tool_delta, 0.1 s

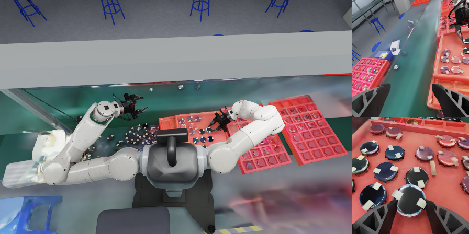R 248 1152 507, -66 71 -25, -35 0 94, 37. L -187 886 551, 66 55 51, 39 34 -86, 57. Camera 1253, 0 89 46, 100 0 0

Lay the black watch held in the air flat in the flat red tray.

R500500500500500500463 L463458482520501484501
